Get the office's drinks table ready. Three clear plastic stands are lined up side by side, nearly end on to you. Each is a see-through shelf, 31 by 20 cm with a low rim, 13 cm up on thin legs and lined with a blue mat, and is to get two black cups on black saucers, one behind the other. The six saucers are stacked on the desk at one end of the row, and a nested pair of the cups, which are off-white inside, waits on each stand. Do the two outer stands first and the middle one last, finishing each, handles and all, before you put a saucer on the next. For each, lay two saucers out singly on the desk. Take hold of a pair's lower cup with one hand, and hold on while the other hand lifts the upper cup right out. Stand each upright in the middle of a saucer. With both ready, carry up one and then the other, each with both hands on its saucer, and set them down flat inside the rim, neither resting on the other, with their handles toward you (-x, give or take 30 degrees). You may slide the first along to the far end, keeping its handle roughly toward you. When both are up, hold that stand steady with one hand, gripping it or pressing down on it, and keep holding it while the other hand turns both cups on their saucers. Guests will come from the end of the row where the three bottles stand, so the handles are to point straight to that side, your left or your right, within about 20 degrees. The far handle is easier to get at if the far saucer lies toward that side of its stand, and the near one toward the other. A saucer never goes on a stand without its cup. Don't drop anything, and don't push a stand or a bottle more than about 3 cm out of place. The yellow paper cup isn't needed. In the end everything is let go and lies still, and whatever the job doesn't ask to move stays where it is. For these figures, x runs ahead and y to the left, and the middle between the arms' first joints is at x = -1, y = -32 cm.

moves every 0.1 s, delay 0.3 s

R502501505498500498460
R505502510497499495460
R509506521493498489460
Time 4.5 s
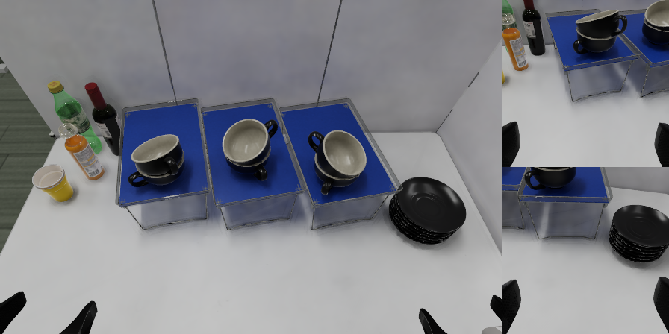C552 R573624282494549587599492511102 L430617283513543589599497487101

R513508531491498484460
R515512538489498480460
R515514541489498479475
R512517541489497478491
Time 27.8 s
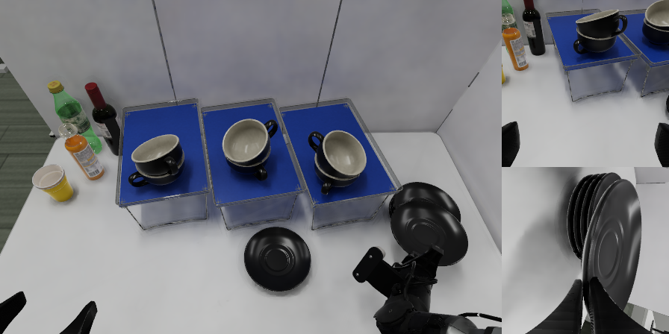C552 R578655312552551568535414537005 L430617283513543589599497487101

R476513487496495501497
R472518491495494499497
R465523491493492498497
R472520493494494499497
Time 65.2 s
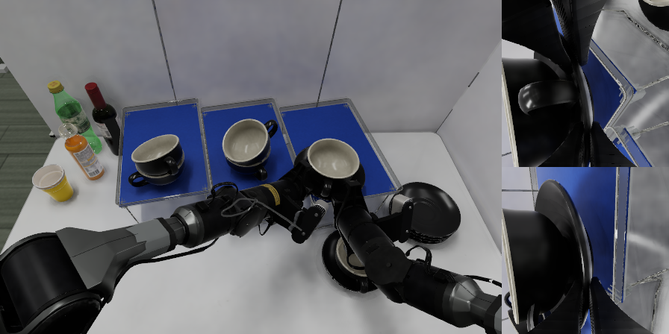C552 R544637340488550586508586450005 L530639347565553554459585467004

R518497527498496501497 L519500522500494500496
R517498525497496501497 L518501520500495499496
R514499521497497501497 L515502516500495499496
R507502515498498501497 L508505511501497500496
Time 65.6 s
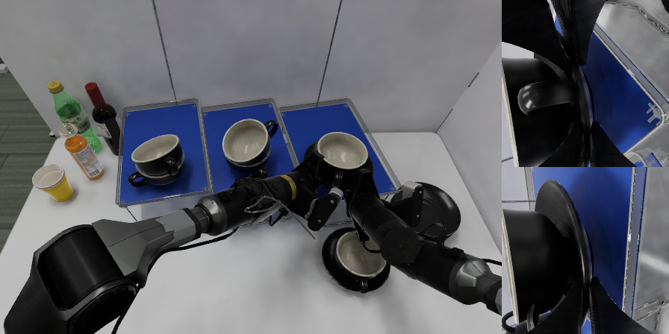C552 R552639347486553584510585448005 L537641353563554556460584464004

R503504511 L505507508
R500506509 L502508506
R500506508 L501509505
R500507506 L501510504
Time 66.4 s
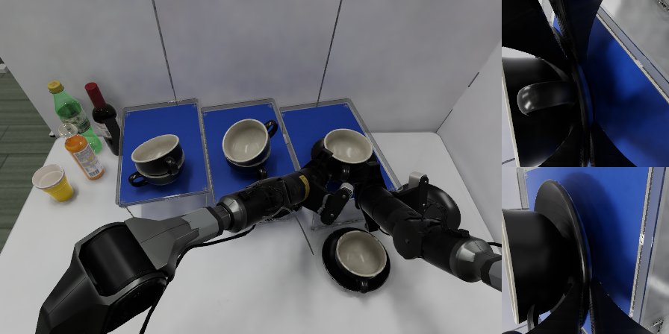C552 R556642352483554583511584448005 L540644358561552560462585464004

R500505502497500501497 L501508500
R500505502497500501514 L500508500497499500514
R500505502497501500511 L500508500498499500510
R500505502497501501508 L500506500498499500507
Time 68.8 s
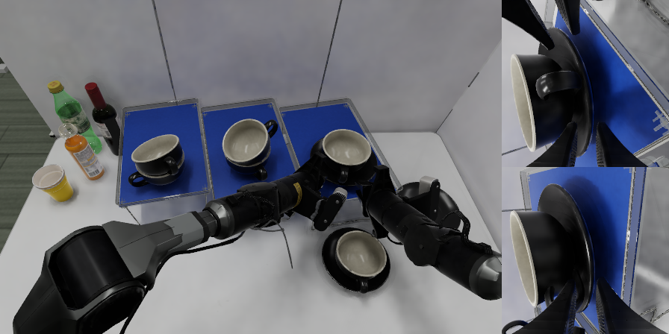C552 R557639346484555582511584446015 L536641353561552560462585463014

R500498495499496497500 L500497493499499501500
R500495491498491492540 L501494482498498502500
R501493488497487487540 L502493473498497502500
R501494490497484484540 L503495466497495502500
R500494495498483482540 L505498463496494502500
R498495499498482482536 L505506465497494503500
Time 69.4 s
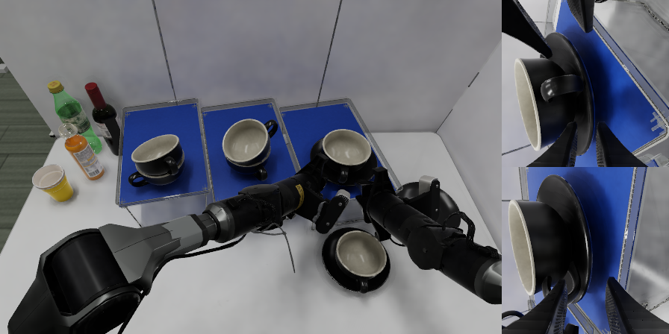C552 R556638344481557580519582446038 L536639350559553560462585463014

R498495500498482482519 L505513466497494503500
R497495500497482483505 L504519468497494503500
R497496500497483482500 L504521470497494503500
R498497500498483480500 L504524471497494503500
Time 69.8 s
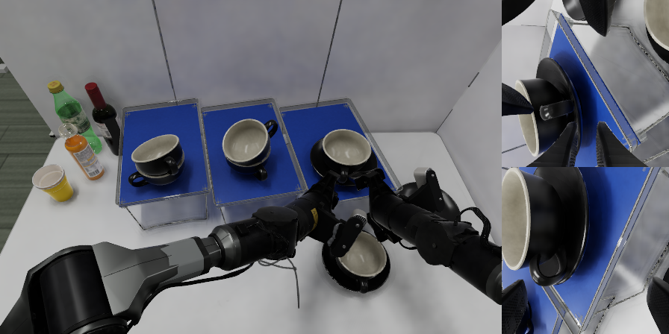C552 R555638341479565573545573448093 L538638337555557562462582458014

R499498500498483480500 L504527472497495503500
R498500500497483480500 L503533473497495504500
R497501500496483480500 L503535473497495504500
R497501500497482479500 L503535474498495503500
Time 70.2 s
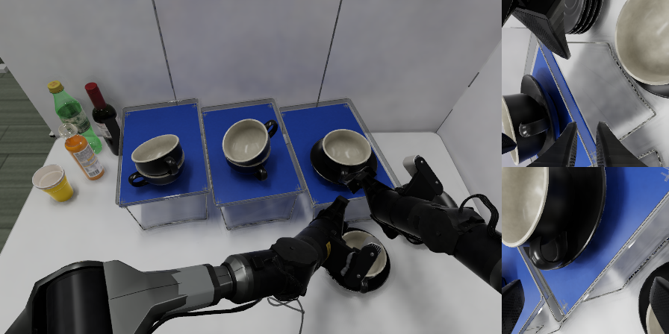C552 R554636340479572566569558458096 L541643325551559563464581453014

R498501500497482479500 L503535474498495503500
R499501502497482479500 L503536476498495503500
R499502503497483480500 L503537477498495503500
R499502507498483480500 L504537480499495503500
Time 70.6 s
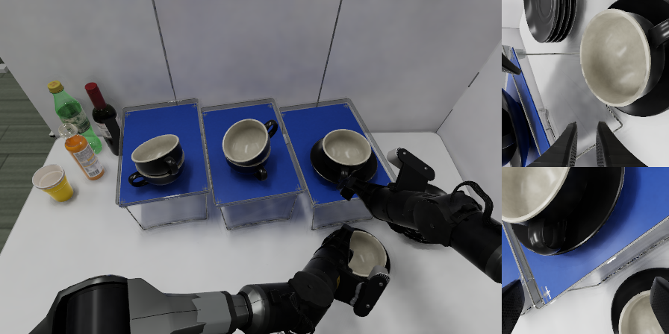C552 R553637339483579560585542469096 L542651317547562563464579450014

R499502509498485482500 L504535483499495503500
R499501510499488486500 L503528488500496502500
R500501512499490488500 L504522493500497501500
R499501513500492490500 L505517496
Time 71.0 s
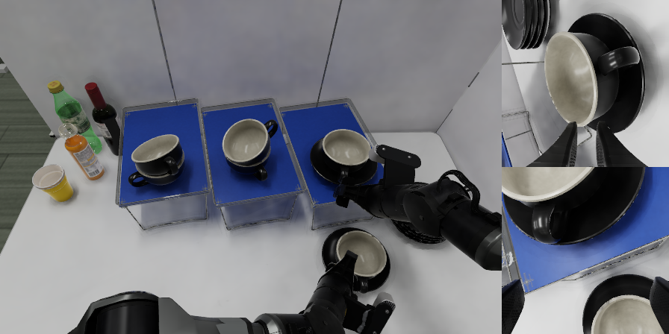C552 R552638339490584554596522485096 L544661309543564564465577446014

R499501513500492491500 L505515497501498500500
R498501512500494493500 L504514498
R499501511500494494500 L503513498501498501500
R498500509500496495500 L503510499
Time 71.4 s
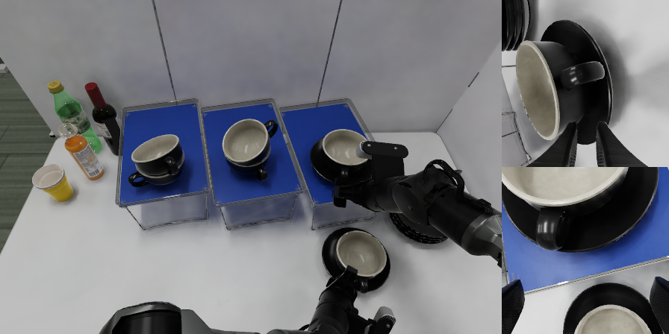C552 R552638342495585552600509495096 L545668305540565564466576445014

R498500509500496495500 L503510499
R498500510500496495500 L502511499
R499500510500496496500 L502511499500498501500
R499500508500497497500 L502508500
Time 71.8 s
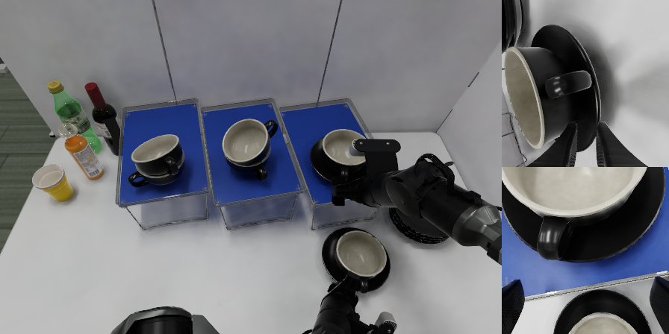C552 R552639344498586551600502501096 L546671304540565565466576445014

R499499506 L501505501
R499499505 L500504501
R499499504 L499505501
R499499504 L499505501
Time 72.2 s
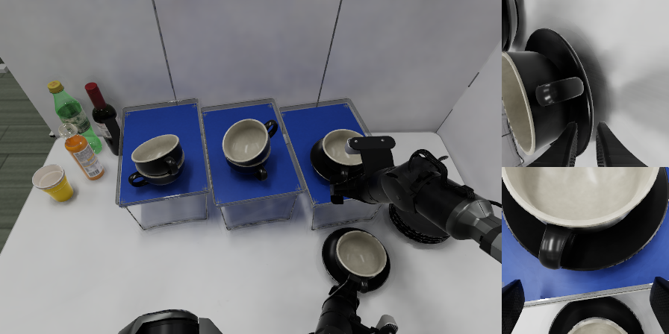C552 R552639346499586551600499504096 L546673303539565565466576444014

R499499504 L499505501
R499500503 L499504501
L500503501
hold
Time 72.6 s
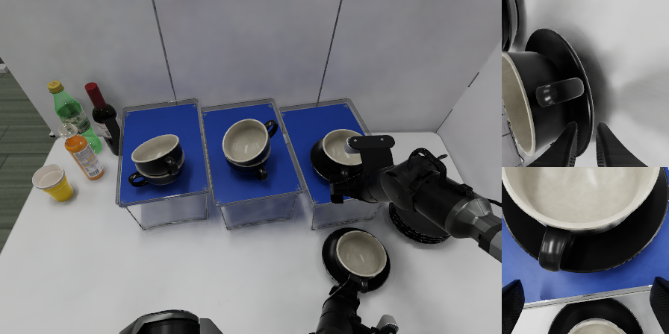C552 R552639346499586551600498504096 L546673304539565565466576444014

hold
hold
hold
R499503503
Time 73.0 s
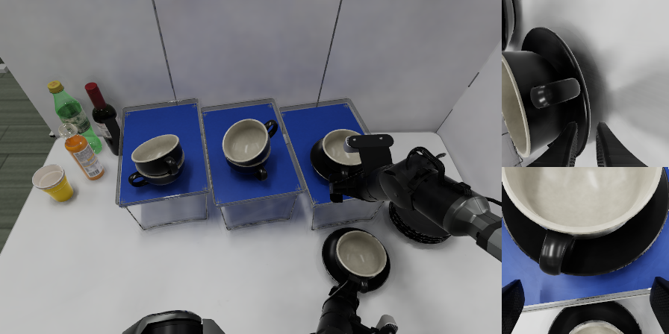C552 R552639347499586551600498505096 L546674304538565566466576444014

R499507506
R499513511
R498516515
R498511513502499501500
R500505510
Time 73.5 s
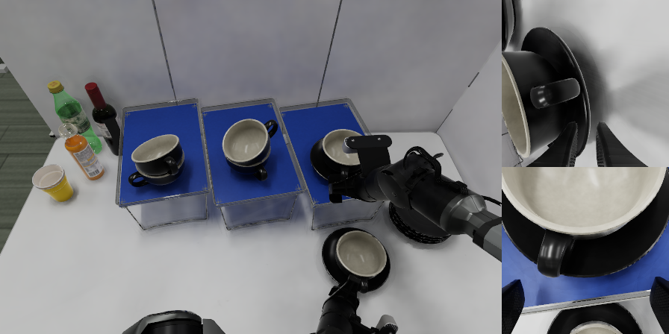C552 R552642347500587550600497505096 L546674304538565566466576444014

R500500510
R499499511
R497499516
R495500521
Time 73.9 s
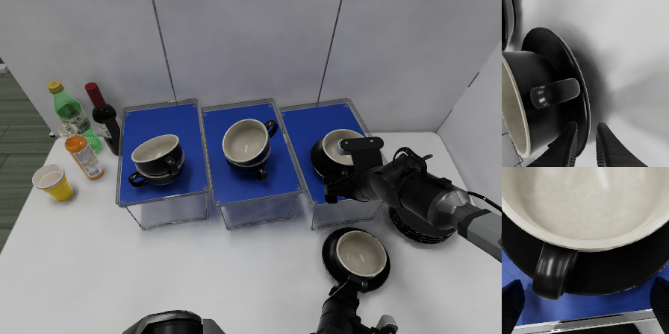C552 R551645350499587550600497507096 L547674304538565566466576444014

R492499528
R488498533
R486497536
R484497537
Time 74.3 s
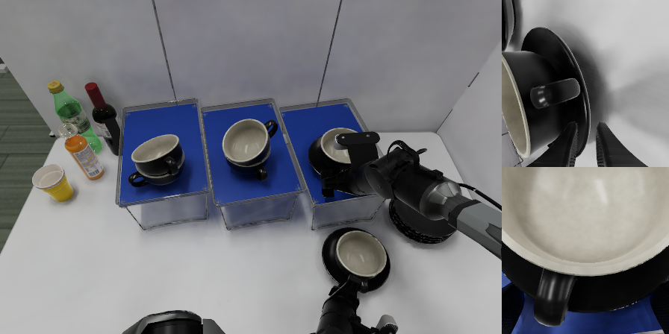C552 R549646356500586550600497506096 L547674304538565566466576444014

R484497537
R484497536
R483497536
R482497536
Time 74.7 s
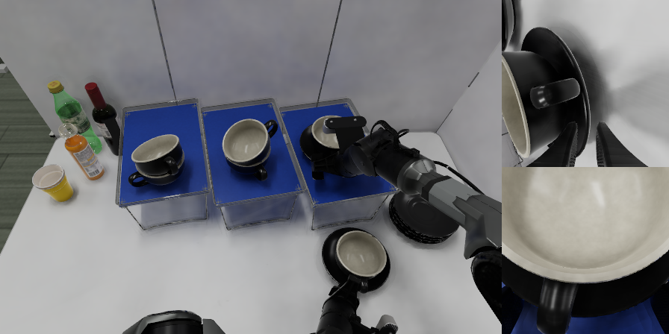C552 R546646367500586550600496506096 L546674304538565566466576444014

R483497534
R483497531
R488497519
R491498510
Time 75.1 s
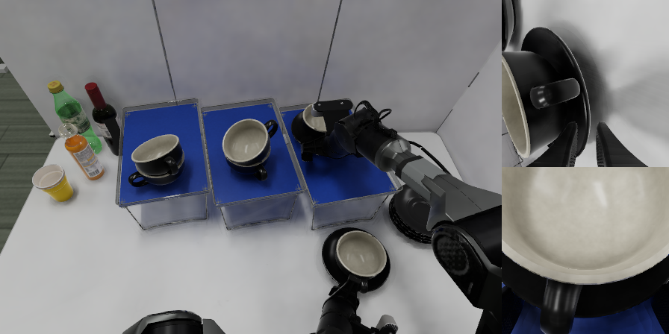C552 R542646379501586551600496506096 L546674304538565566466576444014

R494498504
R494498503
R495497502
R495497501
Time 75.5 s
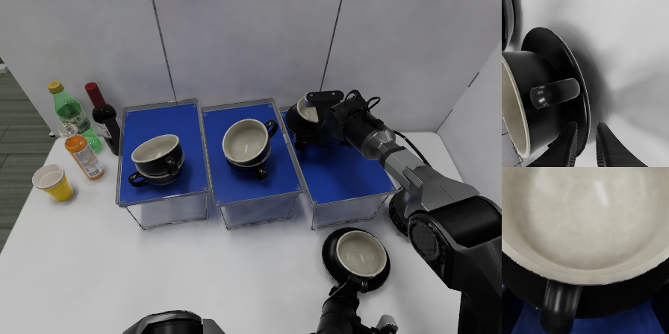C552 R539646385501587550600496505096 L546674304538565566466576444014

R495497501
R496496499
R496495496
R497490490502500502500
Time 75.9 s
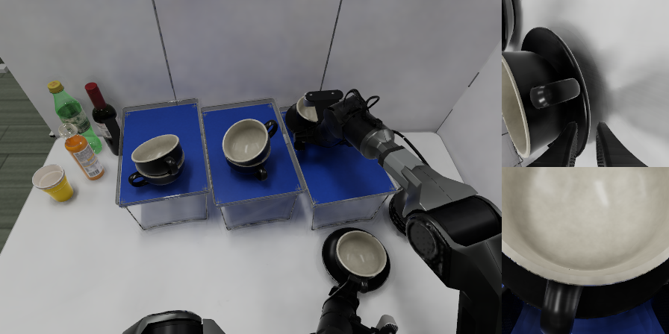C552 R539646386501587550600496505096 L546674304538565566466576444014

R498484483
R500479481
R502478482
R503485488
R503493492
R504500495
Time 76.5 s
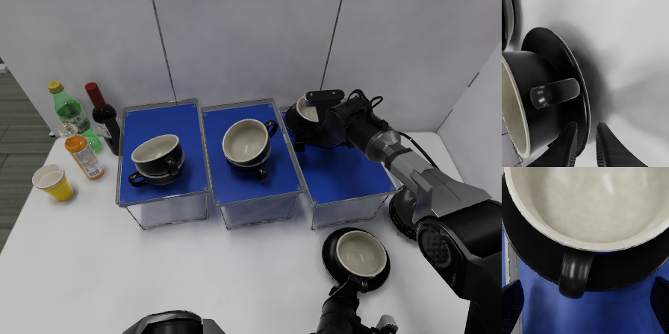C552 R538641381499586552600497507096 L546674304538565566466576444014

R504502495
R504501496
R504501496
R503500497
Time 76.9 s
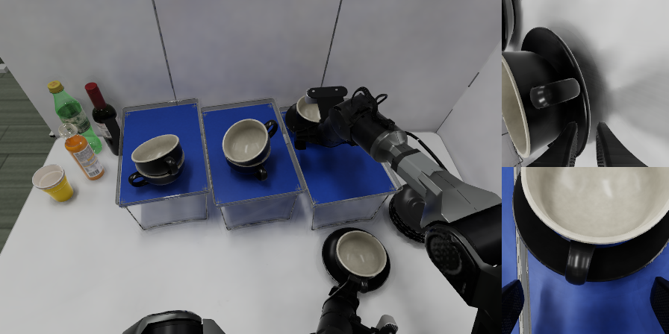C552 R538639380498585553600498507096 L546674304538565566466576444014

R503500498
R502500499
hold
hold
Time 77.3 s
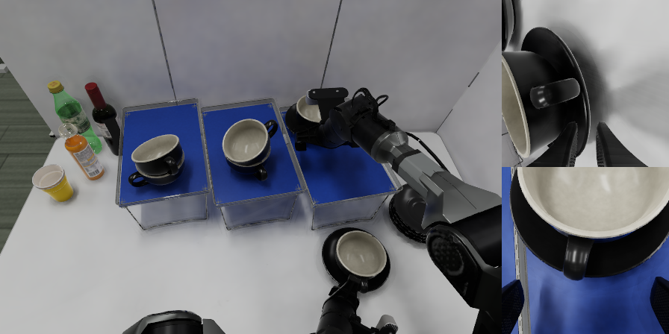C552 R538639379498586552600498506096 L546674304538565566466576444014

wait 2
R505498494499501503460 L497499501499500500508
R509495488498501505460 L495498502499500500508
R515492478496502509460 L491497503
R520489472495503512460 L488496502498499501500
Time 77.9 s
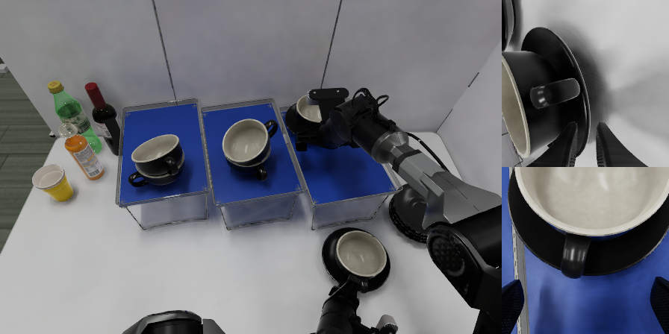C552 R538639378499586551600498506083 L546674304538565566466576444017

R522488469495503514472 L487494501
R522489468495504515489 L492495500
R521490467496503515500 L496496499
R521491467496504515500 L500498498
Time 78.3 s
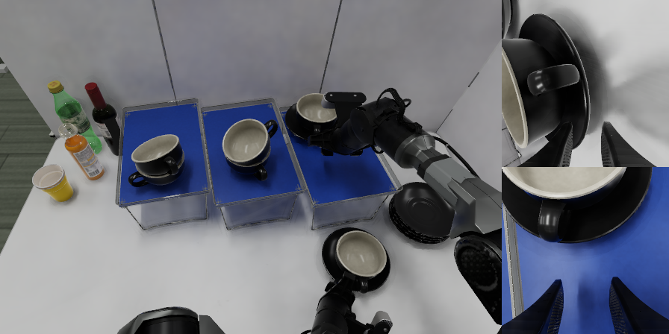C552 R545636369492588546600508501024 L543674305536566566466575443021

R515493476497502511500 L500498498
R515496476497503512500 L504499497
R517500472497503513500 L508500496500502498500
R521502466496504515500 L512500495500502498500
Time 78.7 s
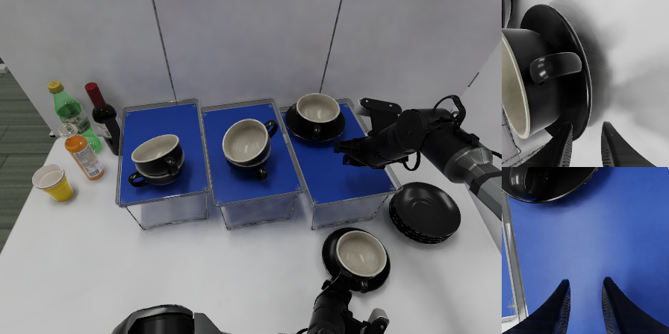C552 R552633359482589543598521496023 L542673306535566566466575443021

R515500475497503511500 L511501495
R514506476497503511500 L510501494
R515512474497504513500 L508501493500503499500
R518518470496505515500 L507501493
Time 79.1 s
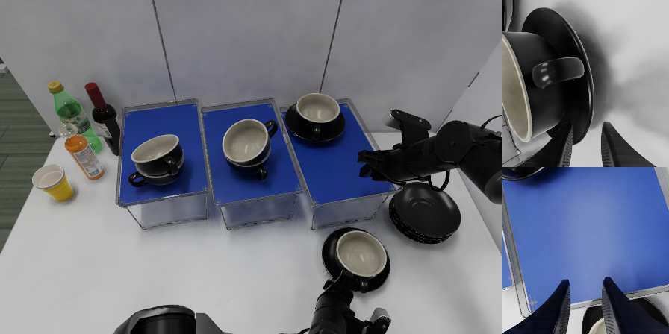C552 R559632350473587541594534490023 L544674306536566566467575443021

R513513478498503512500 L506501493
R510515480499503511500 L506500494
R511519479499504512500 L505499495
R513525475498505513500 L504499495
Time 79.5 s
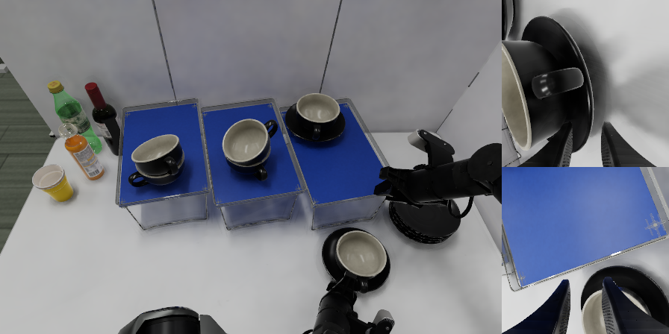C552 R565637340464585538588545483023 L545674305537566566467575443021

R509519482499504510500 L504500495
R508520483500504510500 L504500495
R508523481500505511500 L503500496
R509528477500506513500 L503500497
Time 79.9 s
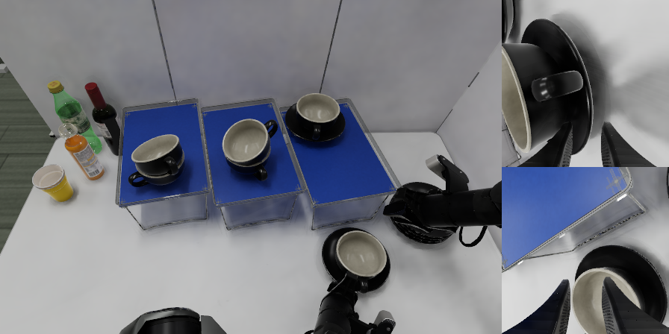C552 R570644332456581538581554477023 L545674305537566566467575443021

R506522483500505511500 L502500499
R504524483500505511500
R503527481499506511500
R503531477499506512500
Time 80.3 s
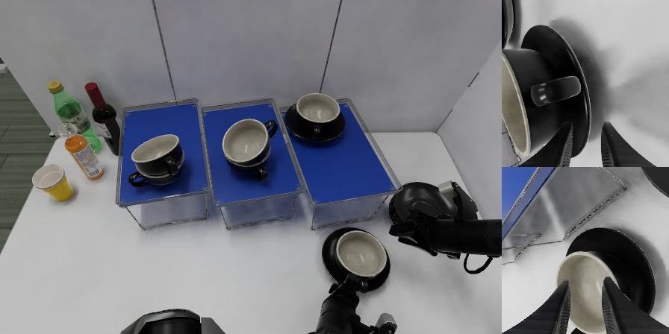C552 R574652324450576540572563471023 L546674304538566565467575443021

R502524483500505510500
R501521486501504509500
R500519488501504508500
R499518488500504508500
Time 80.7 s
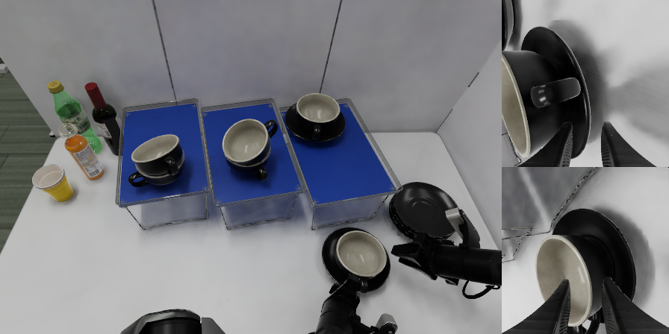C552 R575661317445572542563569465023 L546674304538566565467575444021

R499515489500504507500
R499512492500504506500
R499510494501503505500
R499508495501502504500
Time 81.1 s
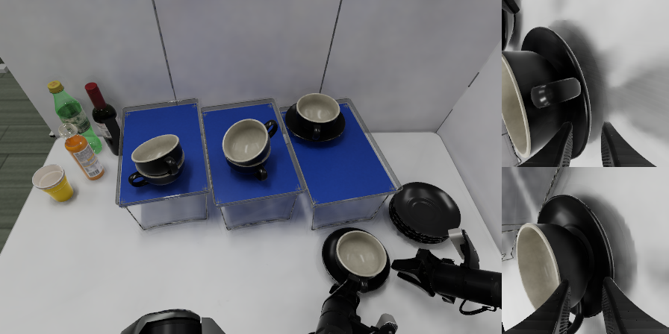C552 R576667312442568544557573463023 L546674304538566565467575444021

R499507496501502504500
R498507496500503504500
R498507496500503504500
R499506496500503504500
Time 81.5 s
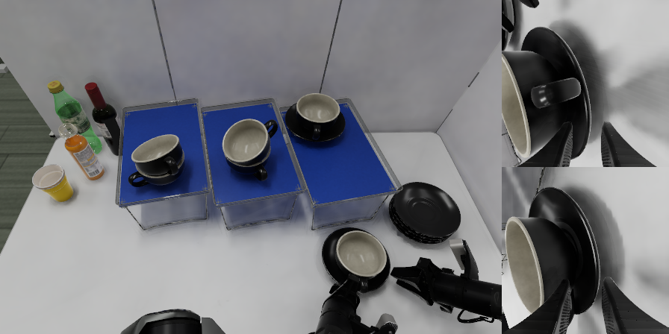C552 R576670310441566546554575462023 L546674304538566565467575444021

R499505498500502503500
R499503499
hold
hold
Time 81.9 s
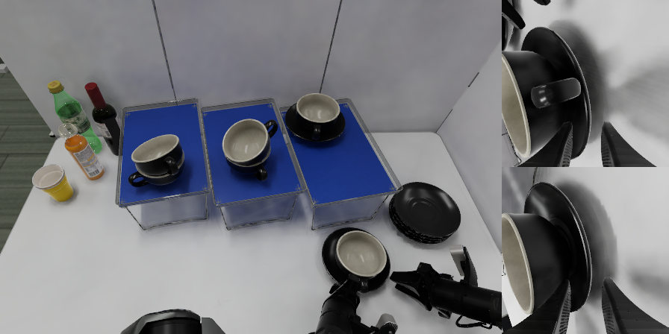C552 R576672309440565546552576460023 L546674304538566565467575444021

hold
hold
hold
hold
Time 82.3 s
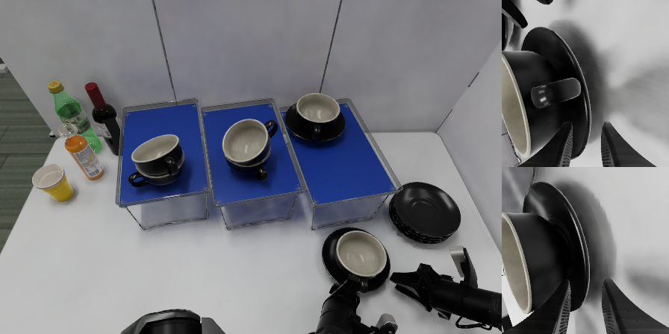C552 R576672308440565547551576460023 L546674304538566565467575444021

hold
hold
hold
R497501502 L500502502
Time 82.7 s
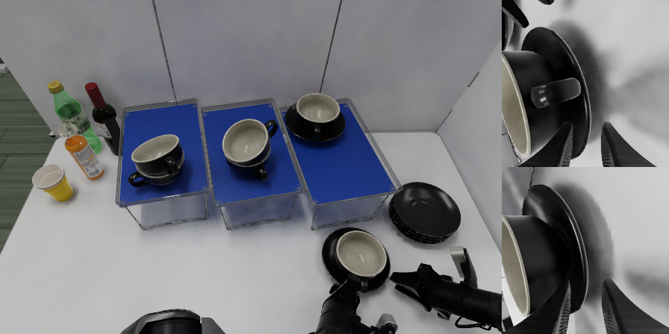C552 R576672309440565547551576460023 L546674304538566565467575444021

R495503503 L501504504
R490507506 L503507508
R487511507 L505510511501499500500
R488513508 L506511512
R491513508 L506511512
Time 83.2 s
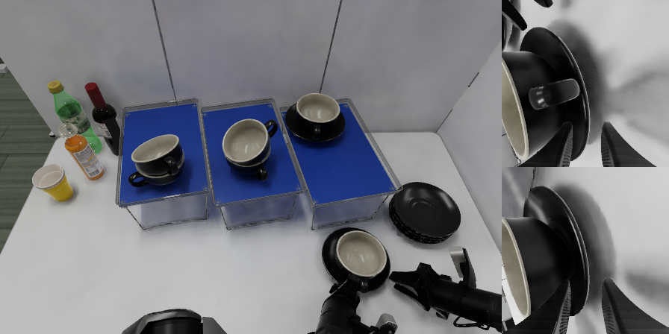C552 R575673309440564548549577460023 L547675304538566565466575444021

R495510505 L504507508
R497507502 L502503505
R499505500 L501500502
R499504499
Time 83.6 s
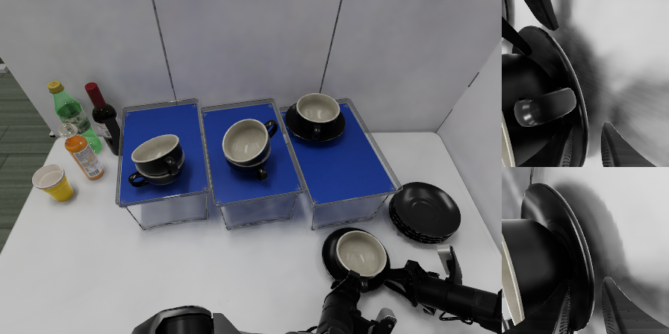C552 R571676312439563549548578460023 L549679308538565566467576444021

R500503499
R500503499
R500503498499499499477 L499500501500500500478
R500502499499499499477 L500500501500500500478
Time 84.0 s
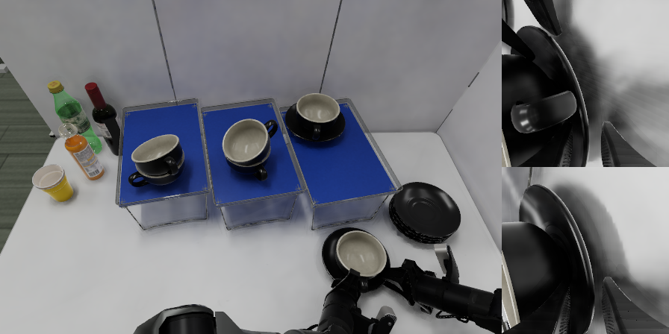C552 R571676313439563549548578460023 L549679308538565566467576444021

R500501499500499500491 L500500500500500500491
R501502499 L499502499499500500494
L499502499499500500494
L499502499499500500494
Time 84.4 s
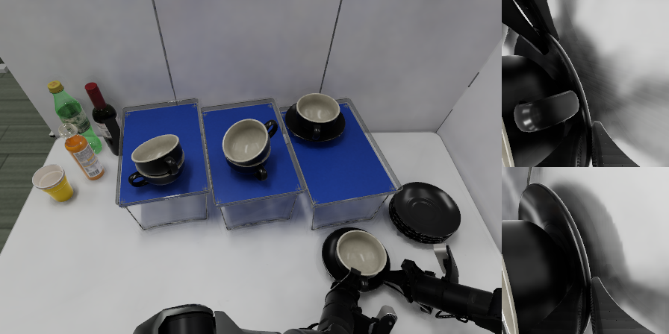C552 R571677313439563549549578460006 L549678309538565566466576445007

R500499499 L499499499500500499494
R499496499 L499496500
R499488498501500502496 L498488500503499498494
R500481499502500503496 L498481500504500497494
R499478500503500504496 L498478500505500497494
R498477501505499504496 L498477502506499497494
R498481502506498503497 L498481503506500499495
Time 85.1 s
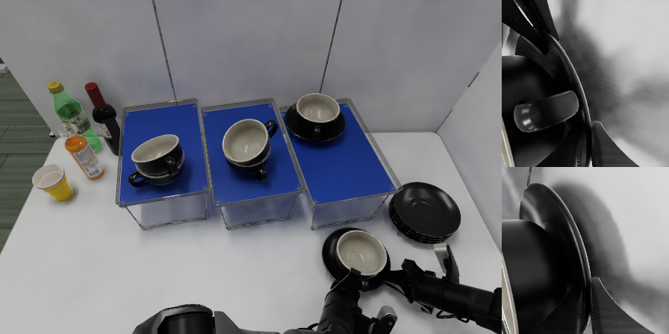C552 R571675312439563548548577459005 L549677308539564566468577445006

R497484503506498502497 L498484503506500500495
R497485504507497502497 L497485505505499500495
R496485505507497502497 L497485505505499500495
R497485505508497502497 L497486505505499501495
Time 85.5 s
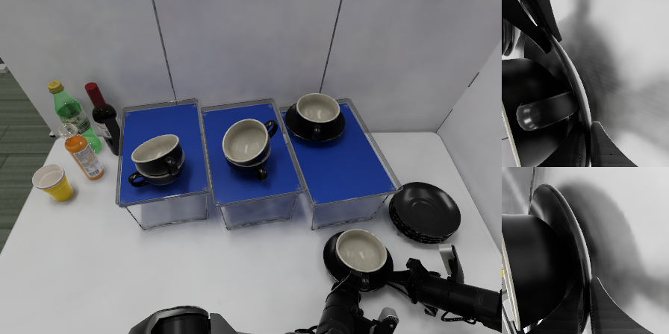C552 R571673311439563547546577456005 L550675307541562567470578446005

R496485505508497501497 L497486506505499501495
R497487505507497501497 L498488505504499501495
R498491503505498501497 L499492504
R499495502504498500497 L499496502
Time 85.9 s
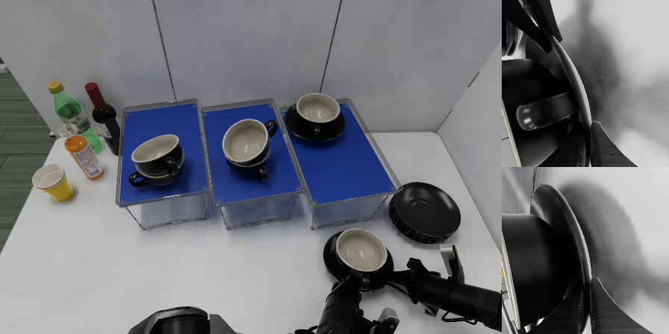C552 R571672311438562548545578458005 L549674308541561568470579447005

R499498501503498500497 L500498502
hold
hold
hold
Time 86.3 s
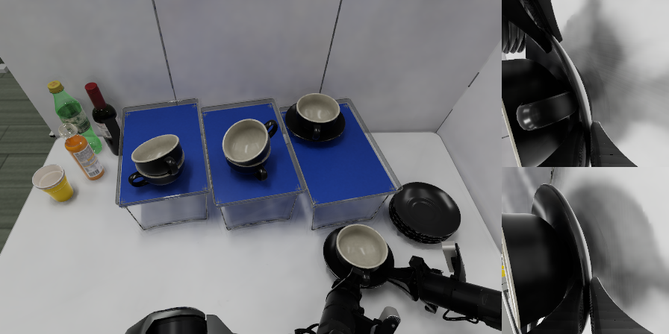C552 R570670312437560550545580460005 L549672308540559570470581449005

hold
R499497499 L500497499500501499495
R498493497 L500493498
R496482494500501499497 L497482495500502499496
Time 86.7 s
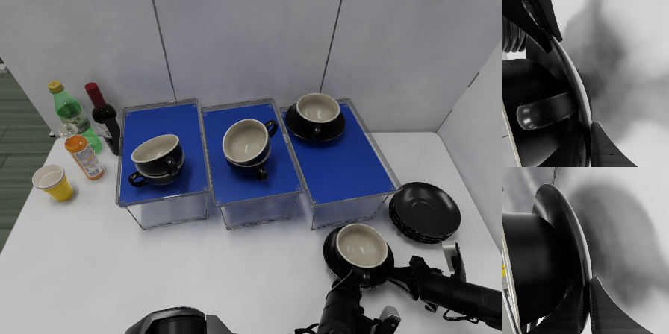C552 R570670312437559550545581461005 L549672308540559570470581449005

R493473490500503499497 L495473493501504499495
R490464486499504500497 L492463491502505499495
R489460484498505501497 L490459489501506500495
R488457487497506502497 L490456492501506500496
